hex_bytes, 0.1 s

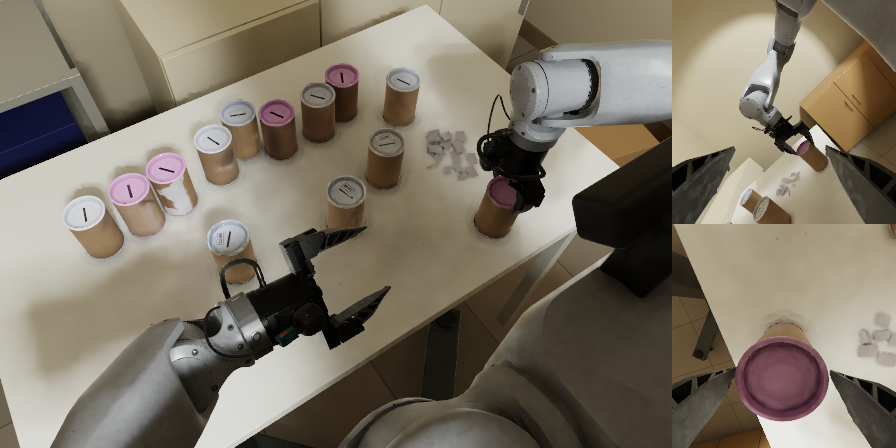R 305 754 551, 1 100 0, -22 0 98, 82. L 42 569 313, 84 1 53, 38 70 -60, 83. Camera 852, 0 84 54, 100 0 0

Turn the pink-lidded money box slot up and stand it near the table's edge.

7FF80682380080080002A800800800800800800000
